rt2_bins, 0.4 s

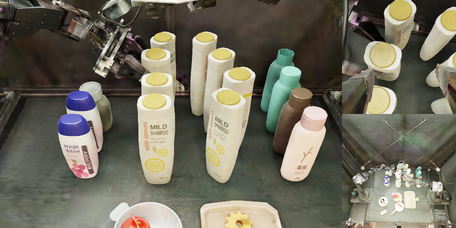R 232 -5 341, 71 15 -69, 24 -97 4, 52. L 278 38 186, -13 -86 -49, 99 -16 1, 39. Camera -303 -12 577, 75 2 -66, 1 -100 -1

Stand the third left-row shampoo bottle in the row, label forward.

0 128 128 128 135 140 119 1 128 128 118 128 128 128 255
